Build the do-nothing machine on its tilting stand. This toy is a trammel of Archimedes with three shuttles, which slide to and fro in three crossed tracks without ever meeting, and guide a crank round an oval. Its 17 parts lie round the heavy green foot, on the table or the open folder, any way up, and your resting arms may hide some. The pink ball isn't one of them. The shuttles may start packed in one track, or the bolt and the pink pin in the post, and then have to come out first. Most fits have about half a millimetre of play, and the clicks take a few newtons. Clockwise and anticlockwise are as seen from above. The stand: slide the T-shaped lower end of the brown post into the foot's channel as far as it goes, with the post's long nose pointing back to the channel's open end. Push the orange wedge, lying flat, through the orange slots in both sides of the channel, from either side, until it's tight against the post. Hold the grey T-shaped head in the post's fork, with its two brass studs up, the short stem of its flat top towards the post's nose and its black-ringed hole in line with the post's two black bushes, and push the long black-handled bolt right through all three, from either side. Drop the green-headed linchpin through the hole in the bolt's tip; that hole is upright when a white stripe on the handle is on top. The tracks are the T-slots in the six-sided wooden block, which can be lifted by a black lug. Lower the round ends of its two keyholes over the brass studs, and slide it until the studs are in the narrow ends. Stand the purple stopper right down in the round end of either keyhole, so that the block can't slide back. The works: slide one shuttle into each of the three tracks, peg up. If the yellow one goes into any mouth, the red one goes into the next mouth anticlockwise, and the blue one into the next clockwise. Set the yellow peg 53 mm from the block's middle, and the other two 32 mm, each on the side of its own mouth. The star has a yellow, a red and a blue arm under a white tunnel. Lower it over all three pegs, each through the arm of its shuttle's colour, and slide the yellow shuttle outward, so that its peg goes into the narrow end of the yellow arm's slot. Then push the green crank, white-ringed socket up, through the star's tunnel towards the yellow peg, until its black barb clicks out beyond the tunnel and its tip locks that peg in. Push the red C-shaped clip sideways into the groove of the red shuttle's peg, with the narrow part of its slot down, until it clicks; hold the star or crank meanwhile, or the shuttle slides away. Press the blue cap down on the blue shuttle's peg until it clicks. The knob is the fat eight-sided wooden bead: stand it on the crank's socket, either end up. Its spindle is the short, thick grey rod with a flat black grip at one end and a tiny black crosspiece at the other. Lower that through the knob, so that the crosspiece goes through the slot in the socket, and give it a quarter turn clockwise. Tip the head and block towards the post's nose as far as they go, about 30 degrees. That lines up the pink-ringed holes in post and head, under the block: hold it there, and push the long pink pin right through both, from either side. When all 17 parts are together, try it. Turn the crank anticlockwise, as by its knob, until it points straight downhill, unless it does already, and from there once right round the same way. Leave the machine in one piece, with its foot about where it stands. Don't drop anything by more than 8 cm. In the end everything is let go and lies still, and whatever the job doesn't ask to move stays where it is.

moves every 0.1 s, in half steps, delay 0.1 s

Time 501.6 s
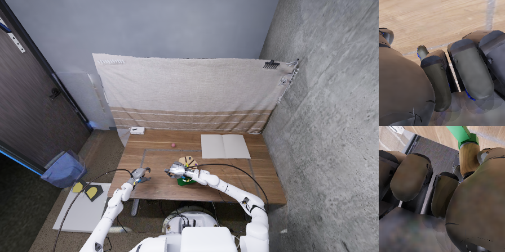C548 R467776372445583505563546438023e604750311 L425795381533592519476489596037e394727249

R552528470
R563526478
R569524481
R576522489
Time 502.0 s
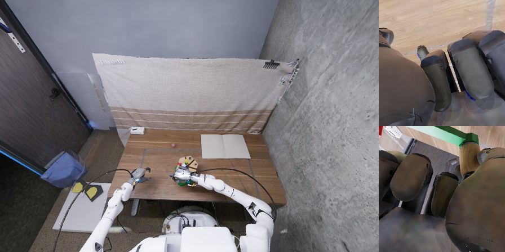C548 R477780367444583505563546438023e612750304 L425795381533592519476489596037e394727249

R579520494
R555514500
R555512505
R563508503
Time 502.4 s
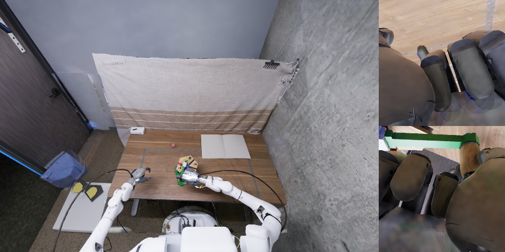C548 R489783366444583504563546438023e621747299 L425795381533592519476489596037e394727249

R557510506
R558508510e524486478
R555502509e524484481
R558506515
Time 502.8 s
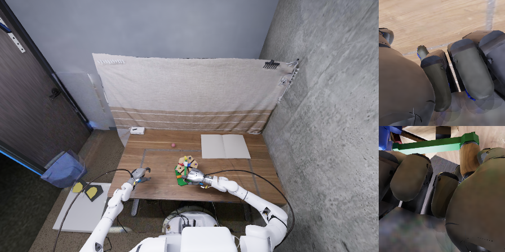C548 R499783367444583505564546438023e627743295 L425795381533592519476489596037e394727249

R537506510
R530502509
R527498508
R531500511
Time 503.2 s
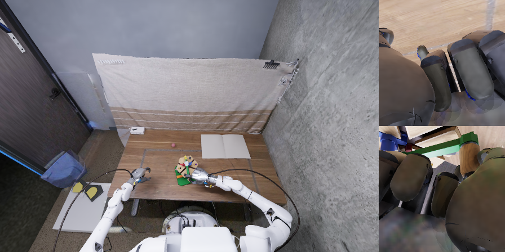C548 R506784368445583504563546438023e630740294 L425795381533592519476489596037e394727249

R526500511
R521500509
R514498509
R514498509
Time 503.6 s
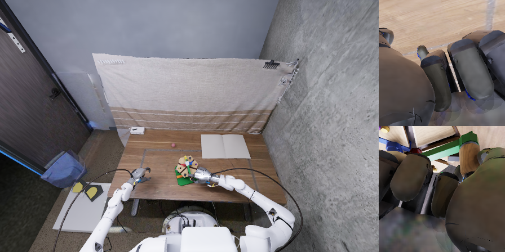C548 R510784369445583505563545437023e631739293 L425795381533592519476489596037e394727249

R515496508
R516496509
R514496509
R508498507
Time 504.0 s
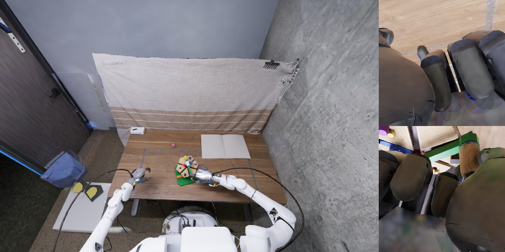C548 R512784370445583505563545437023e632738293 L425795381533592519476489596037e394727249

R505498504
R502498504
R502498504
R502498504
R501496502
R501498502
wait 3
R500498500498500501528
R500498500498500501528
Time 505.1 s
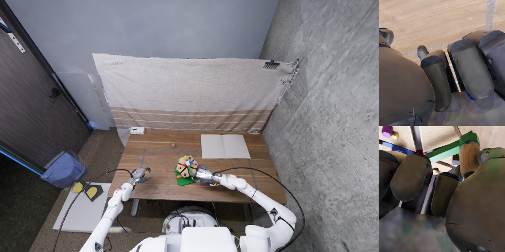C548 R512784370445583504563546437024e632737293 L425795381533592519476489596037e394727249

R500500500500500500522
hold
hold
hold
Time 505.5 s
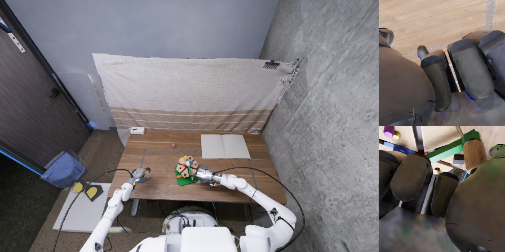C548 R512784370445583505563546437046e633736292 L425795381533592519476489596037e394727249

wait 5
R513480500
R526462498
R542456507503498496540
R551460511503498496540
R562474523505498497527
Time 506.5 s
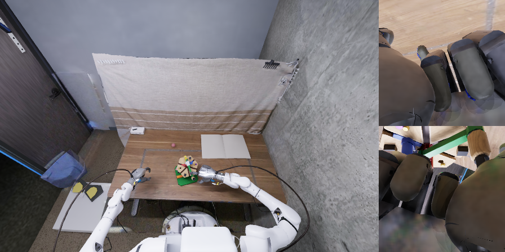C548 R518776370444583503564545438083e636732291 L425795381533592519476489596037e394727249

R572486532507496496510
R564496531506496494505
R564494536507496496500e499498503
R568496534507494496500e496504505
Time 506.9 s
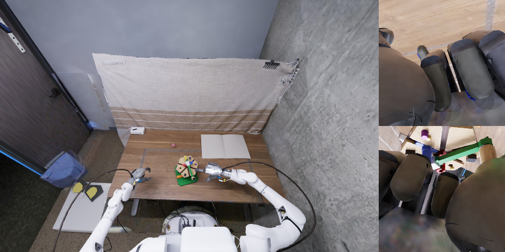C548 R531775375446584505568546443092e638727292 L425795381533592519476489596037e394727249

R571496539507496496500
R569496536506496499500
R564492536506496499500
R556494533505496497500
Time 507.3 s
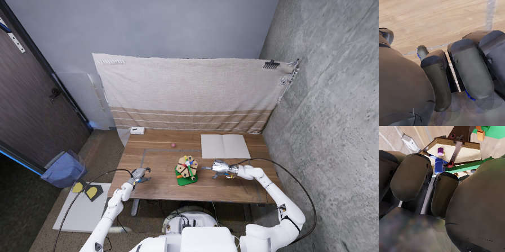C548 R544775381448585506571547447092e637727293 L425795381533592519476489596037e394727249

R539494527506496499500
R529494521e490508515
R525496516502498499500
R521496514
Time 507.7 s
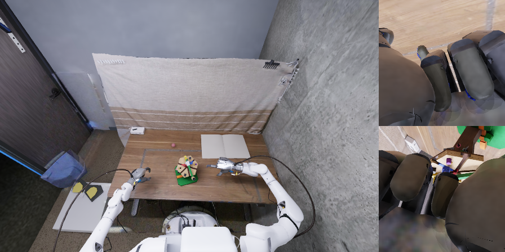C548 R552775384449586507573548450092e636727296 L425795381533592519476489596037e394727249

R517496511503498501500
R515494510
R512496510
R511498508502498499500
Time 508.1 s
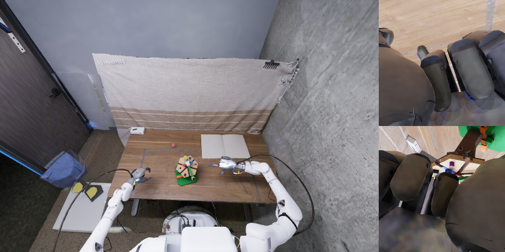C548 R555774386448585508573548451092e635727297 L425795381533592519476489596037e394727249

R513500507
R508496507
R503498505
R498500501
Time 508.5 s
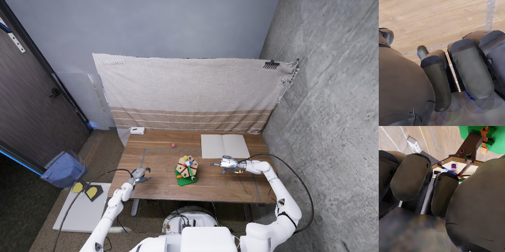C548 R557774387449586508573548452092e635726298 L425795381533592519476489596037e394727249

hold
hold
hold
hold
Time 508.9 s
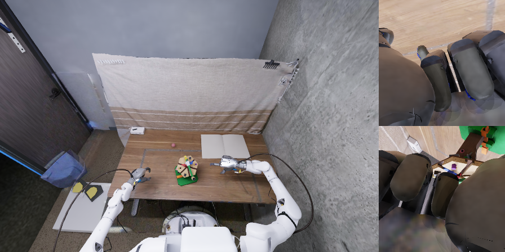C548 R557774387449586508573548452092e635727299 L425795381533592519476489596037e394727249

hold
hold
hold
hold
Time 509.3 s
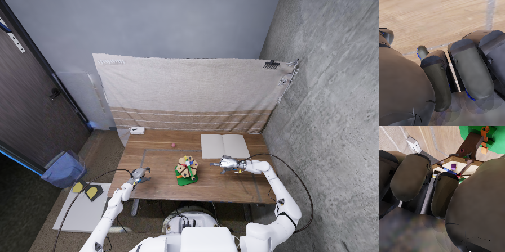C548 R557774387449586508573548452092e634727299 L425795381533592519476489596037e394727249

hold
hold
hold
hold
